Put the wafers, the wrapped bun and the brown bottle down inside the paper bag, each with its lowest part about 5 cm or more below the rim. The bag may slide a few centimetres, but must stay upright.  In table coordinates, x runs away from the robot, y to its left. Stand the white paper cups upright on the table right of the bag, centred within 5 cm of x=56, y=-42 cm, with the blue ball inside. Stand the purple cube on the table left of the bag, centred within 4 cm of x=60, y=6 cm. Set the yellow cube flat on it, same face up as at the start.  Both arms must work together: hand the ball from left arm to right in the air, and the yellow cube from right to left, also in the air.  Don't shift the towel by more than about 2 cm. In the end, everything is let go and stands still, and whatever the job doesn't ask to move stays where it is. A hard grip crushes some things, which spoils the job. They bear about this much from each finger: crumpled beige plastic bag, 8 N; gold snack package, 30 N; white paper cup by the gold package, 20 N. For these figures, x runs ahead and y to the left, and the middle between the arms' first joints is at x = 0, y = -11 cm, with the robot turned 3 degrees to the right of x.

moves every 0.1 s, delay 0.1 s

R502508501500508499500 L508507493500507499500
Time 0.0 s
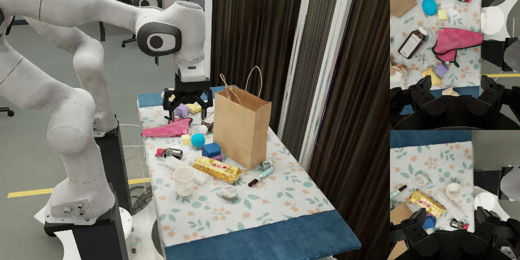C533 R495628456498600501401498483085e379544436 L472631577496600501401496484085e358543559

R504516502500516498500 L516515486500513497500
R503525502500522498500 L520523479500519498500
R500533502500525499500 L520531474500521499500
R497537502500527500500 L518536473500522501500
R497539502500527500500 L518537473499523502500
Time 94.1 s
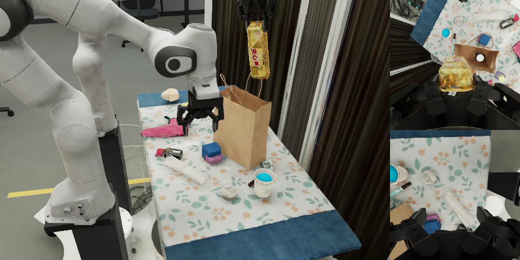C533 R504643461500600500403500477085e396538431 L552577513515598484425521563051e433547560

L495525503503508500500
L496521502502507500500
L497519501502507500500
L498518501501506500500
L499518500501506500500
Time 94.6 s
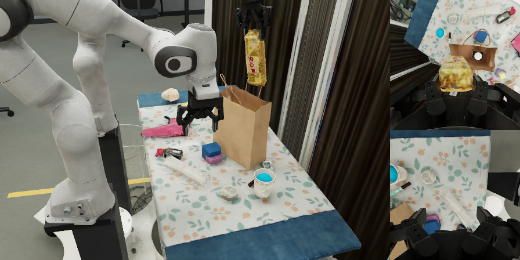C533 R504643461500600500403500477085e396538431 L550583514514598487430519569051e430545560

L500519500501506499500
L500517500501505500500
L500514500501504500500
L500510500500503500500
L501508500500503500500
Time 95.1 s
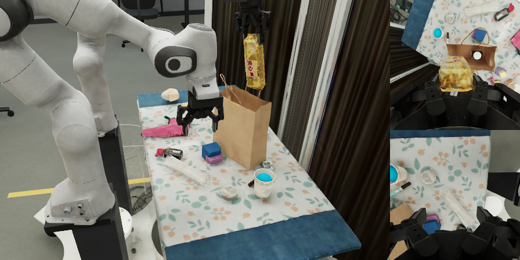C533 R504643461500600500403500477085e396538431 L550586514513598488432518571051e429545560

L501508500500503500500
L501508500500503500500
L501508500
L501506500
L500503500
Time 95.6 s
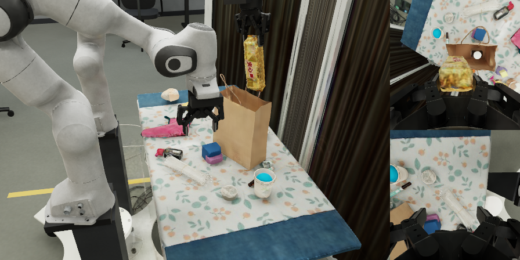C533 R504643461500600500403500477085e396538431 L550588514513598488434518573051e429545560

hold
hold
L500498499
hold
hold
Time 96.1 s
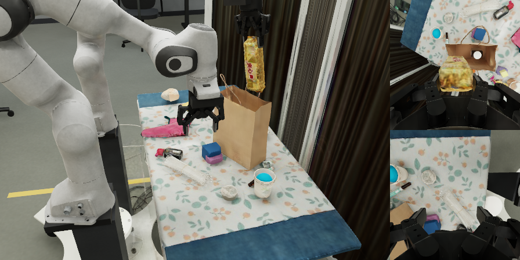C533 R505643461500600500403500477085e396538431 L550588514513598488434518573051e429545561

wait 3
L502514502499499499500
L503529505
L503541508499499498500
L500549507
L497551505
L495550502
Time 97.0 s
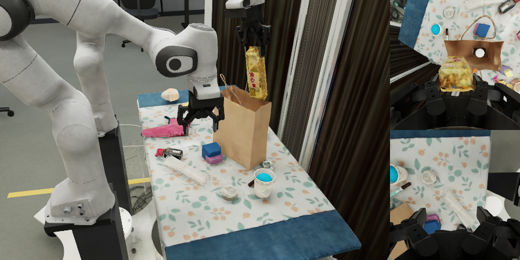C533 R505643461500600500403500477085e396538431 L553599515516598488434520573051e428544561

L494535501
L495533500
L497535501
L498541501
L498533502
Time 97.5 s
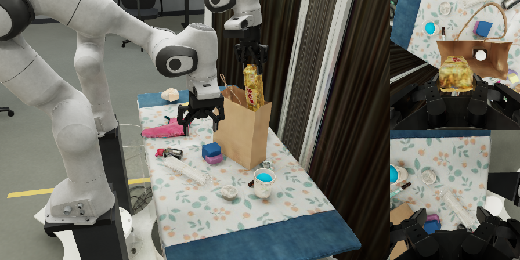C533 R505643461500600500403500477085e396538431 L552615515516598488434520573051e428544562

L499536501
L502539500
L504545500
L505538499
L506542499
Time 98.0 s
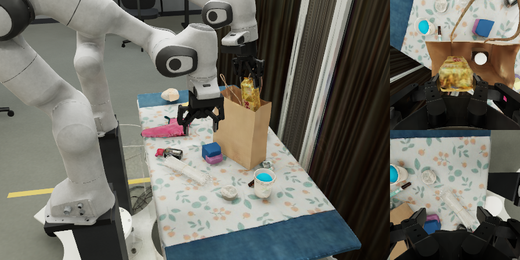C533 R505643461500600500403500477085e396538431 L551628516516598487434520572051e429545562

L507544498
L508549498
L507540497
L507539497
L508538496
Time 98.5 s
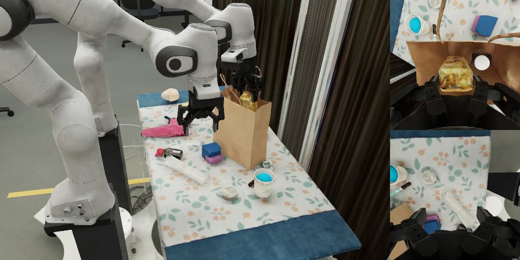C533 R505643461500600500403500477085e396538431 L551642516516598487434520573051e433547563

L508536497
L507535496
L507532496
L507529497
L507527497
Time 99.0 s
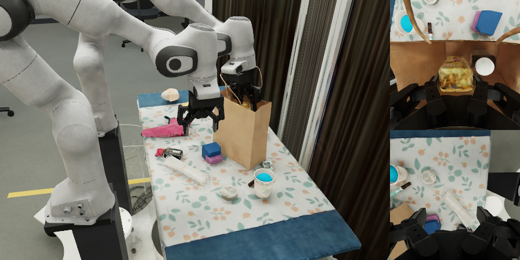C533 R505643461500600500403500477085e396538431 L551653516516598486435521574051e438550563

L506526497
L505521497
L503516498501497501500
L503512498501497501500
L503509498502497501500
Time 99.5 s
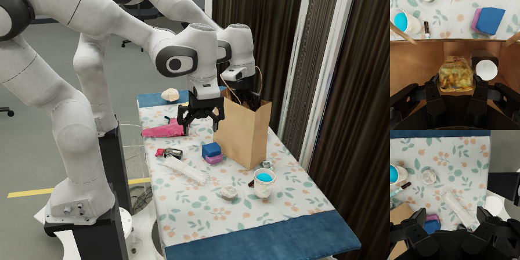C533 R505643461500600500403500477085e396538431 L551659516515598486435520574051e440551563

L503508498502498501511
L503508498501498501511
L503508499501498501510
L503509499
L502508499
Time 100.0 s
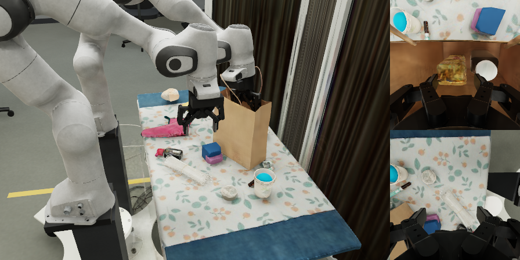C533 R505643461500600500403500477085e396538431 L551659516515598487435520573062e440551563

L502507498
L500488499500499502500
L497468501501500503500
L496449502501500503500
L493435501
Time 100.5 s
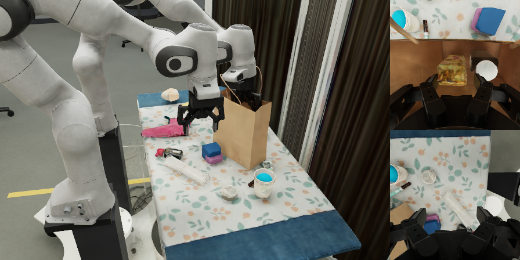C533 R505643461500600500403500477085e396538431 L552658516514598489434518573062e440551562

L489427500
L486426498
L487426496497501501500
L489428495496501500500
L490449495496502501500
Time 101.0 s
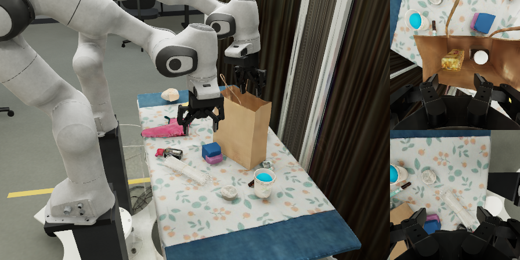C533 R505643461500600500403500477085e396538431 L553634517515599492433516572062e433547561

L489470496496502502500
L488488496496503503500
L488497495496503503500
L489498495496503503500
L489498495496503503500
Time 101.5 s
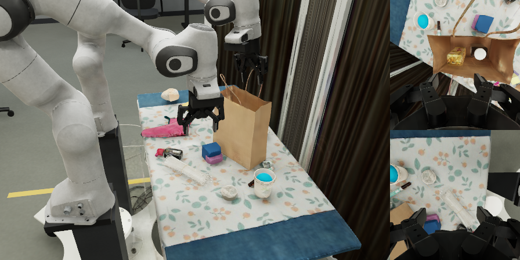C533 R505643461500600500403500477085e396538431 L553624517516598492432517572062e430545561

L490498497496502502500
L493497499
L494497501
L495497501
L496498501
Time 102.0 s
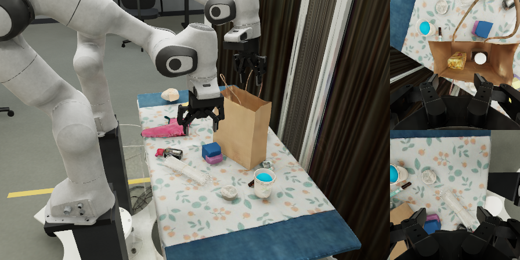C533 R505643461500600500403500477085e396538431 L551624516514598487434519572062e430545561

L497498500
hold
hold
hold
hold
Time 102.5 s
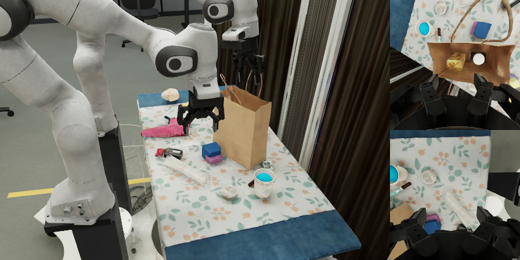C533 R505643461500600500403500477085e396538431 L550623516514598488434519573062e428544561

L502501500
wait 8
L494505512500496499523
L487510524500491498523
L480513535500488497522
L471513541500486498510
L465512542501485498500
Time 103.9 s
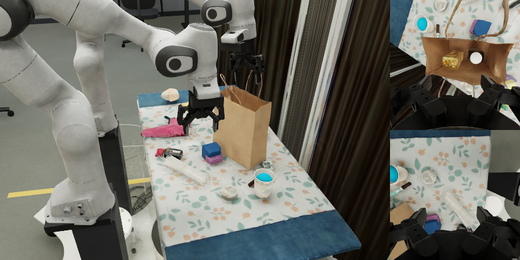C533 R505643461500600500403500477085e396538431 L549627522515598487429520567084e426543562

L462510541501485498500
L469506531502489498500
L469507530502489498500
L469508531501488498500
L468511534501487499500
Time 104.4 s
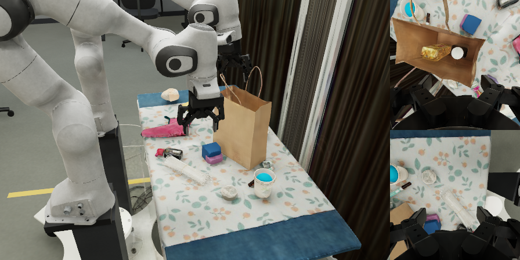C533 R505643461500600500403500477085e396538431 L539632535518598490419521556084e415539562

L473509528501489499500
L472509529501489499500
L472509530501488498500
L469510533501487498500
L473507527501490498500
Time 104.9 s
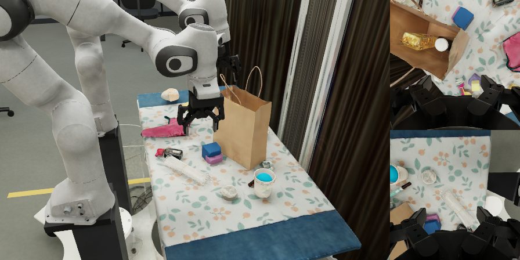C533 R505643461500600500403500477085e396538431 L531637547519598492412520543084e407537561

L472507528501490498500
L472508529501489498500
L470510533501487498500
L474507526501490499500
L473507527501490499500
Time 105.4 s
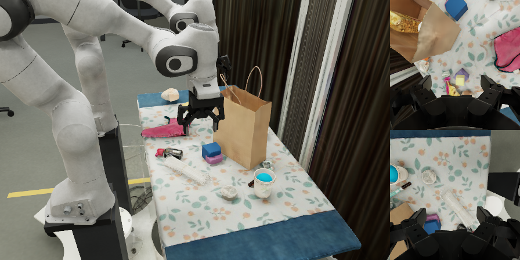C533 R505643461500600500403500477085e396538431 L522642559520598495407521530084e400536560

L473507528501489498500
L471509532501487498500
L475507526501490498500
L474508527500490498500
L474508527500489498500
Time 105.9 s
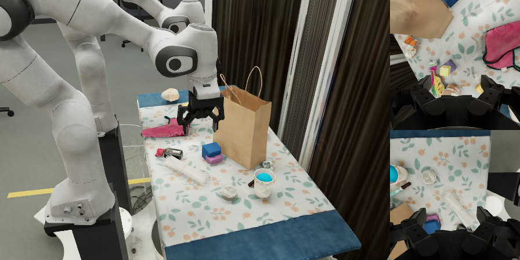C533 R505643461500600500403500477085e396538431 L513647571521598498404521517084e395536559

L471509531501488499500
L476506525501490499500
L475506526501490499500
L475507527501489498500
L472509531501488498500
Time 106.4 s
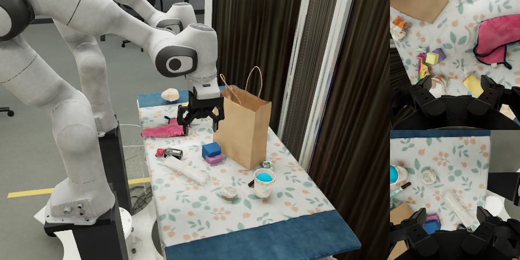C533 R505643461500600500403500477085e396538431 L504652582521598500402521504084e391536559

L477507525501490498500
L476507526501490499500
L476507527501489499500
L474509530501488498500
L478507525501491498500
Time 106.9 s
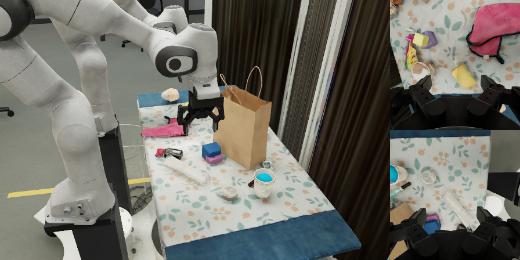C533 R505643461500600500403500477085e396538431 L496657594521598503403521489084e389536559

L476507526501491499500
L476508527501490499500
L474509531501489499500
L479506525502491499500
L478507526502491499500
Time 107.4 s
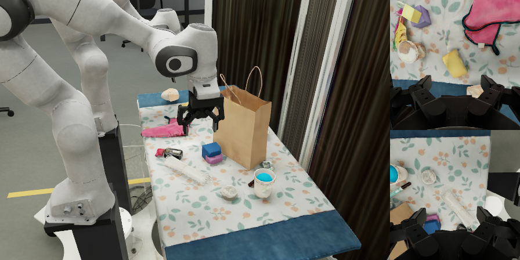C533 R505643461500600500403500477085e396538431 L487662606521598505405521476084e389536560

L478509528502490499500
L475511532501489499500
L479509526501491500500
L480512527501491500500
L480515529501491501500
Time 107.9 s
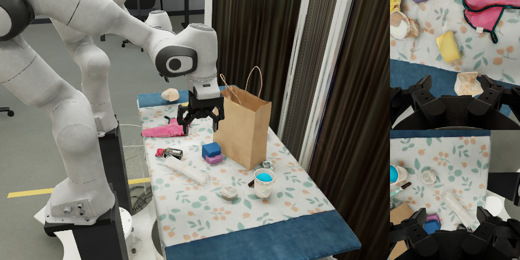C533 R505643461500600500403500477085e396538431 L477665617521597508410523462084e389536561

L479518532501490501500
L483518528501492501500
L487521525501492501500
L490522520501493502500
L493521517501494502500
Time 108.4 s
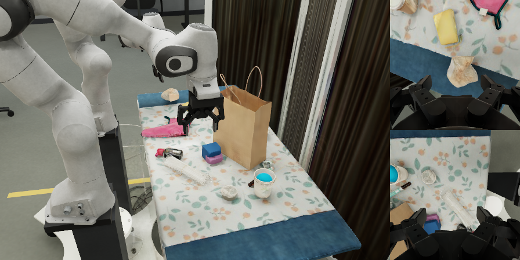C533 R505643461500600500403500477085e396538431 L469670627521597511417524450084e391536563

L496522511500495502500
L499521506500497502500
L501519503500498502500
L502517502500498502500
L503515501
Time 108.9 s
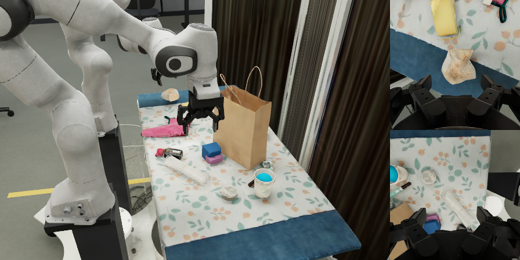C533 R505643461500600500403500477085e396538431 L466676630519597512420522444084e396536568

L503515501500499502500
L503514501500499502500
L504514501
L504511501
L505508501
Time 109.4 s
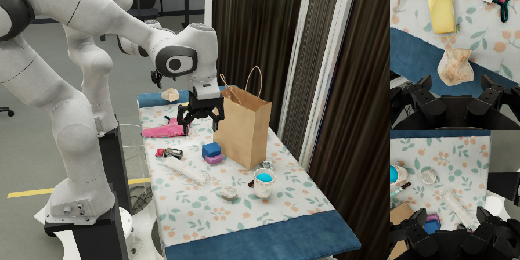C533 R505643461500600500403500477085e396538431 L465679629518598511422521442084e399536571

L506506501
L506504501
L506504502
L506504502
L506504501
L505504501
